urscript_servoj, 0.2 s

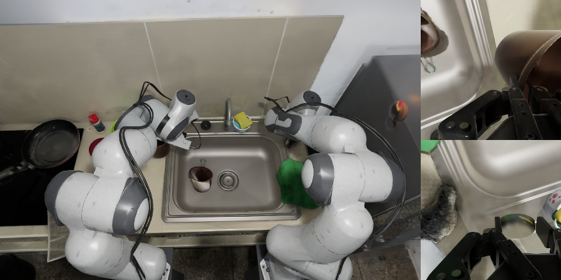R joints -28 10 22 -132 11 155 0, 582 -314 154, 24 14 -96, 27 94 21, 48. L joints -10 1 -7 -130 24 129 -19, 509 193 205, 8 32 -95, 24 92 33, 9. Camera -83 14 1208, 50 -1 -87, -3 -100 -1
servoj([-0.4828, 0.1809, 0.3868, -2.3089, 0.2001, 2.7030, -0.0012]) # right
rq_move(115) # right
servoj([-0.1720, 0.0237, -0.1243, -2.2766, 0.4180, 2.2451, -0.3401]) # left
rq_move(227) # left

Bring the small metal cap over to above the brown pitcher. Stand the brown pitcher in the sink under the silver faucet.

servoj([-0.4966, 0.0909, 0.4009, -2.3963, 0.2683, 2.6728, -0.0009]) # right
rq_move(230) # right
servoj([-0.1683, 0.0327, -0.1268, -2.2701, 0.4192, 2.2467, -0.3416]) # left
rq_move(255) # left
